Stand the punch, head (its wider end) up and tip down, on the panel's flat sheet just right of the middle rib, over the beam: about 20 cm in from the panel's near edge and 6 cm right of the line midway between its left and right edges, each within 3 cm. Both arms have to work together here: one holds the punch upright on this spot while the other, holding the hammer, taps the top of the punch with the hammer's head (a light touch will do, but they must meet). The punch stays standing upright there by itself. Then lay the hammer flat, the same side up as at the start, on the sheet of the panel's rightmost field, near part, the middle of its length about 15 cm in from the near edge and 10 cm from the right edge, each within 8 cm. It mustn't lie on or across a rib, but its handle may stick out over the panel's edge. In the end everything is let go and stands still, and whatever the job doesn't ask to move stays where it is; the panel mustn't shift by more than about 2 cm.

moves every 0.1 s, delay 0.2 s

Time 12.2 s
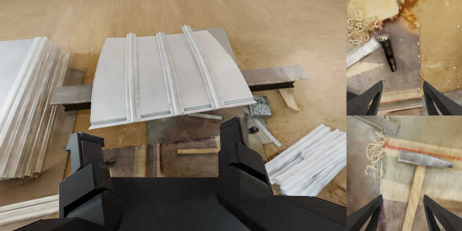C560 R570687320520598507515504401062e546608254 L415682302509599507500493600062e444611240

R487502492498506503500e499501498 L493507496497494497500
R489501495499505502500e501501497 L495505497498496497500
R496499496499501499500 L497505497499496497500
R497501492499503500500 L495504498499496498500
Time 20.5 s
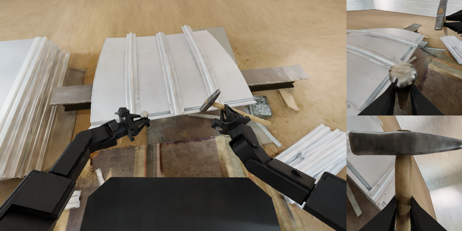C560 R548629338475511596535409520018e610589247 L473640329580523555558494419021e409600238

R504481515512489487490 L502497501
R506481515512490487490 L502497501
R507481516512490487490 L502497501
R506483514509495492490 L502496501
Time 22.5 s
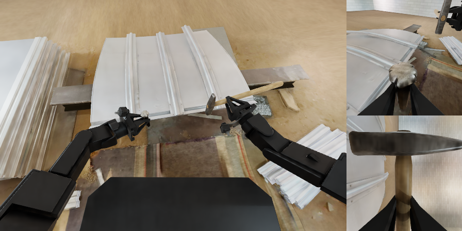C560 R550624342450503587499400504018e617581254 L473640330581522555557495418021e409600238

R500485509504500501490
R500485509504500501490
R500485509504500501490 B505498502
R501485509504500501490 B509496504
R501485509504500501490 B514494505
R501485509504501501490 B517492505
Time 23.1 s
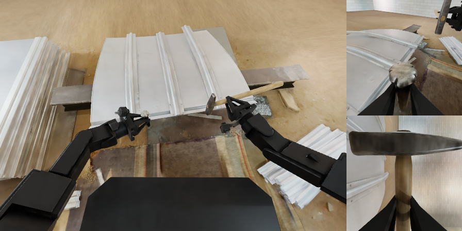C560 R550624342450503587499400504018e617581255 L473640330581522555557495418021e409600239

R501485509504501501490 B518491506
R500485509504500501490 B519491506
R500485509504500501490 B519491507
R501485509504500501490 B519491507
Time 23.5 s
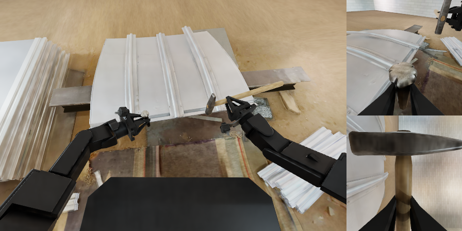C560 R550624342450503587499400504018e617581254 L473640330581522555557495418021e409600238

R501485509504500501490 B519491507
R501485509504500501490 B518490506
R501485510504501501490 B518490506
R501485509504501501490 B518490506
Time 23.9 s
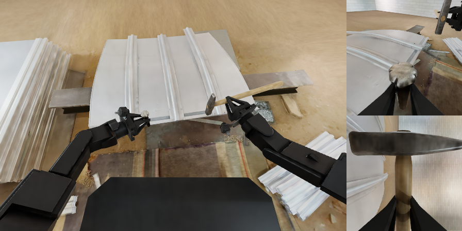C560 R550624342450503586499400504018e617581254 L473640330581522555557495418021e409600238

R501485509504500501490 B518491506
R500485509504500501490 B518491506
R501485509504501501490 B519491506
R501485509504501501490 B519491507
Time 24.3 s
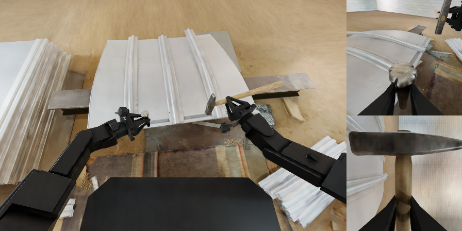C560 R550624342450503586499400504018e617581254 L473640330581522555557495418021e409600238

R500485509504500501490 B519491507
R500485509504500501490 B519490507
R501485509504500501490 B518490506
R501485509504500501490 B518490506
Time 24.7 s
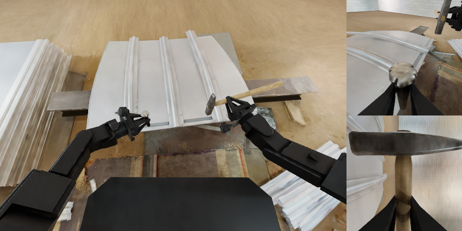C560 R550624342450503587499400503018e617581254 L473640330581522555557495418021e409600238

R501485509504501501490 B518491506
R501485510504501501490 B518491506
R501485509504500501490 B518491506
R500485509504500501490 B519491506
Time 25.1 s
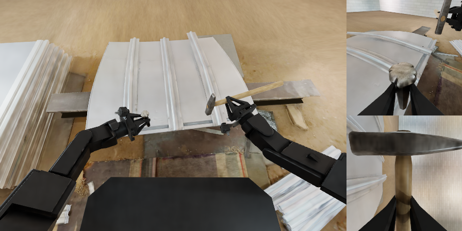C560 R550624342450503587499400503018e617581254 L473640330581522555557495418021e409600238

R501485509503500501490 B519491507
R501485509504500501490 B519490507
R501484509504501501490 B519490507
R501484510504501501490 B518490507
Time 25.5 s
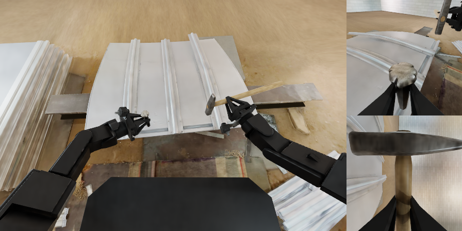C560 R550624342450504586499400504018e617581254 L473640330581522555557495418021e409600238

R501485509504500501490 B518491506
R500484509504500501490 B518491506
R501484509504500501490 B518491506
R501484509504500501490 B518491506
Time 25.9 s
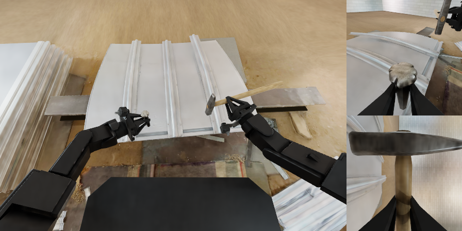C560 R550624342450504587499400504018e617581254 L473640330581522555557495418021e409600238

R501484509504501501490 B519490506
R501484509504501501490 B519490506
R500484509504500501490 B519490506
R500484509504500501490 B519490507
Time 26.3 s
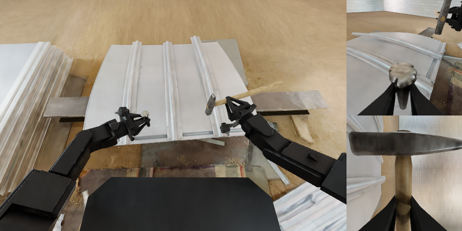C560 R550624342450504587499400504018e617581254 L473640330581522555557495418021e409600238

R500484509504500501490 B518491507
R500484509504500501490 B518491507
R500484509504500501490 B518491507
R500484509504500501490 B518491506
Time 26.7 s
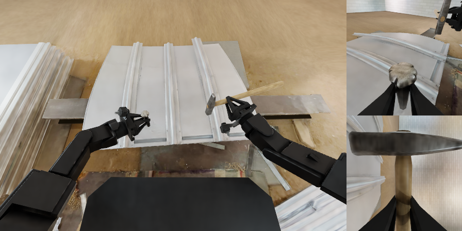C560 R550624342450504587499400504018e617581254 L473640330581522555557495418021e409600238

R500484509504500501490 B518491506
R501486508503500501490 B519490506
R501489505 B519490506
R501493503 B519490506
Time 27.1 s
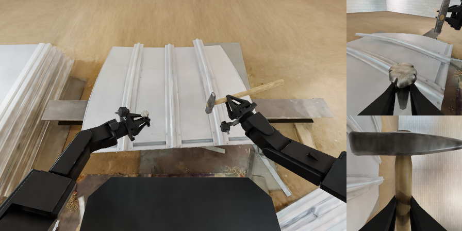C560 R550622344450502587499400502018e617580255 L473640330581522555557495418021e409600238

R502496502 B519490506
R502496502 B518491506
R502496502 B518491507
R502496502 B518491507
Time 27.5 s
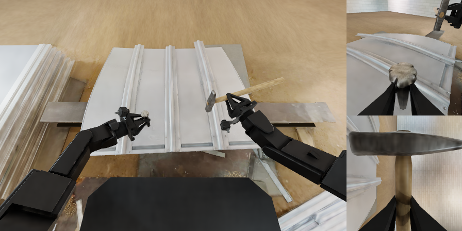C560 R550621344450502587499400501018e617580255 L473640330581522555557495418021e409600238

R502496502 B518491507
R502496502 B518490506
R502497502 B518490506
R501497502 B514492504
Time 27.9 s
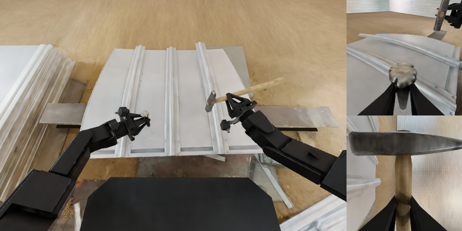C560 R550621344450501587499400501018e617580255 L473640330581522555557495418021e409600238

R501499501 B510495503
B506497502
hold
hold
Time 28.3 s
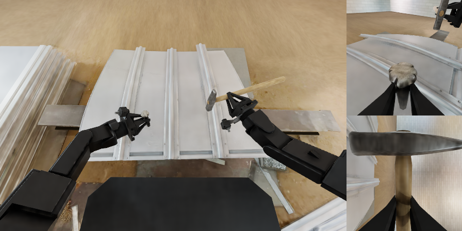C560 R550620345450501587499400501018e617580255 L473640330581522555557495418021e409600238

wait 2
L513503506
L526507512
L530508515
L535507516
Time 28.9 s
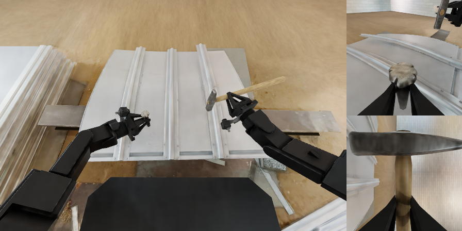C560 R550620345450501587499400501018e617580255 L475641331580523555558496418021e411601240

L532510517
L529511515499499500490
R491500505 L531511515
R482500509 L533511515
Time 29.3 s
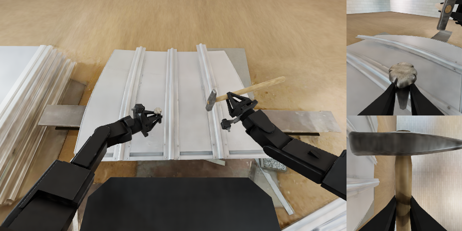C560 R550620345450501587499400501018e617580255 L488644337580522556558496419021e420603247

R478499511 L531509516
R469499511 L531509516
R468502510 L532511516
R473504508 L529511514499499500490
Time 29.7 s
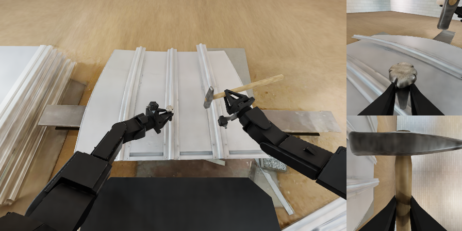C560 R546619348451501587499400501018e614581258 L499647342580521556558496419021e429604254

R471503509500498500490 L528512511
R471504510 L523513510
R472503509 L518512509
R474504506 L512511506
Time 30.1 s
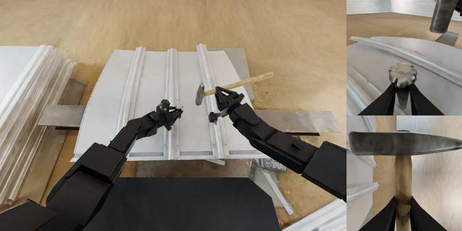C560 R538620352451501587500400501018e609584262 L509651346579521557559495419021e436604260

R479507504 L508512504
R482509504 L507512503
R484506503 L506508503
R486506501 L505506502
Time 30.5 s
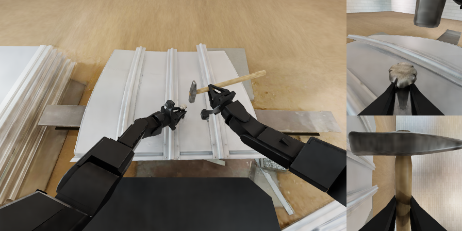C560 R533621355451501587500400501018e605586264 L512655348579522557559495420021e440602265

R488507500 L504506502
R489510499 L503507502
R489511498 L503509502
R489511498 L503510500
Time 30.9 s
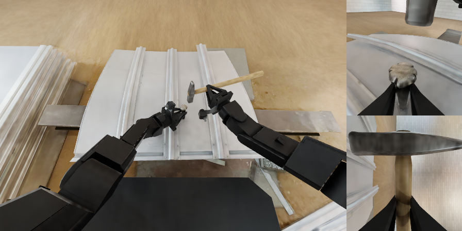C560 R532623356451501587500400501018e603587265 L513656348579521557559495420021e442602267

R489508497 L502510499
R489506497 L501510496
R489504496 L501509496
R488504496 L501509495
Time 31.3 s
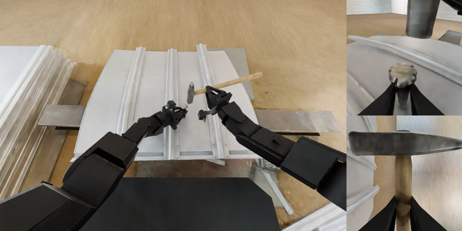C560 R532624356451501587500400501018e601588266 L513656350580519557559496420021e443601269

R489504496 L501509496
R489504496 L501509496
R489504496 L501509496
R489504496 L501509496
R489504496 L501509496
R490503497 L500509495
R495502498 L500508495
R499502499 L500509495
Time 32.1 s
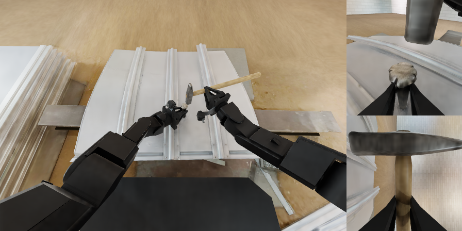C560 R530625356450501587500400501018e601588266 L513656350580519557559496420021e443601269

R500502499 L500508495
L500508495
L500508495
L500508495
R495505502 L500506497
R490508505 L500504499
R490516505 L499502500
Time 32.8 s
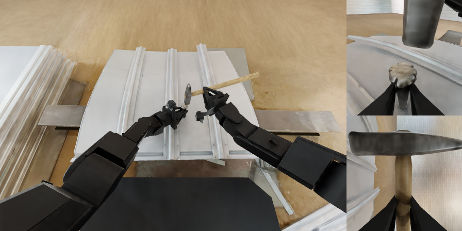C560 R529625356450501587500400501018e599589266 L513656350580520557559496419021e443600270

R493519504 L499503499
R500524504 L498503499
R504528503 L498503499
R504519502 L498503499
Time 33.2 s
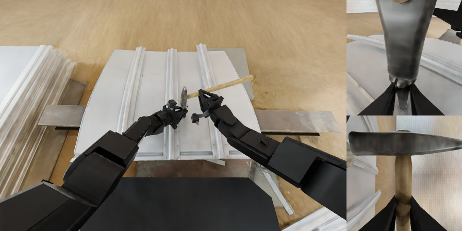C560 R526632356449500586501400500018e593592268 L514656350580521557559496419021e443600270

R503515501498500498490 L498503498
R505511500498500498490 L499503498
R507511500497501497490 L499502500
R507496500497501498490 L499502500
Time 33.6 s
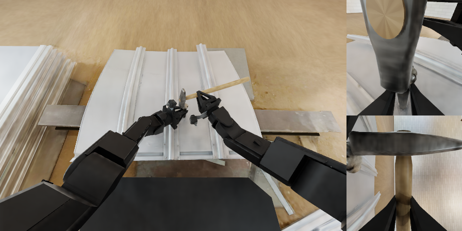C560 R524633357448496585503400497018e591593268 L514656350580521557559496419021e443600270

R507481499498501498490 L499502499
R508469498 L499503498
R517463499500502500490 L499502499499500500505
R521462500498503502490 L499502500
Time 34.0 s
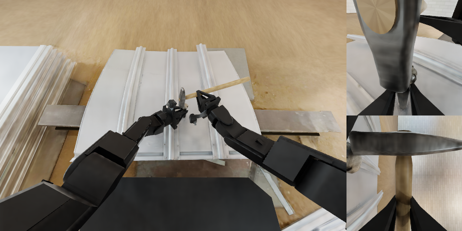C560 R526630357450502586499400502018e594591268 L514656350580521557559496419021e443600270

R521475501494507506490 L498502499499500500509
R520489502491512507490 L498503499
R515502500488514507490 L498503499499500500514
R511505496488513508490 L498503499
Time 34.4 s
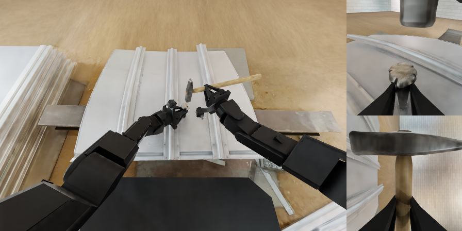C560 R533623358460508591504401511018e602588265 L514656350580521557559496419021e443600270

R511505495488513508490 L499502499
R511504497487513508490 L500498501501500500494
R509499499488512509490 L500498501
R507499499489512509490 L500498501
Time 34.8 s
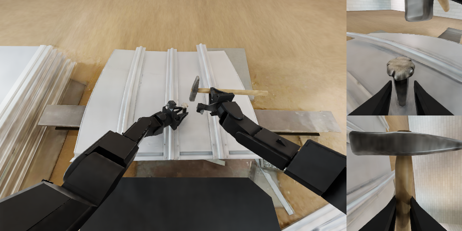C560 R539628356478524594516405528018e603589262 L513657349580522556559495419032e443600270

R507502498489513509490 L500498501501500499519
R507505497488513510490 L500498501500500499519
R507504498488513510490 L500499501500499500524
R509503498489513509490 L500498502501499500514
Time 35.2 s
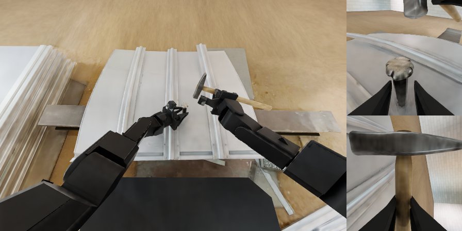C560 R545631356495541591535415540018e602591261 L513658349580522556559495419047e443600270

R509503499489512509490 L489492494501500499508
R510505498488512509490 L478488486
R511506498488513509490e492508494 L468484480
R511505499489513509490e491508495 L459487480
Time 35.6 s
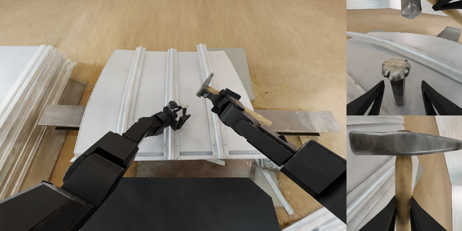C560 R549634355505555583550426546018e600592260 L513656346581522554557494418057e440601266

R505503499494508507490 L476486490502498499500
R506505499494507505490 L483479492503499498500
R511509497490510506490 L479476488502499498500e475500476
R510508499492508506490 L482478486503500498500e477500477
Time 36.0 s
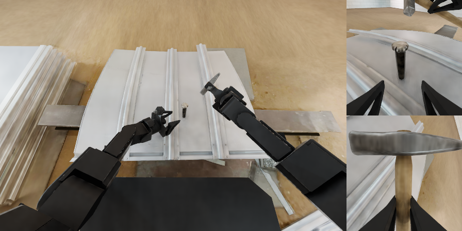C560 R552636354511565575562436545018e597594259 L501654340580524556558494419057e429604255

R511506501493508506490 L473485482
R511507500491510507490 L476481482
R510505502493508506490 L481477484
R510503504494508506490 L476477485
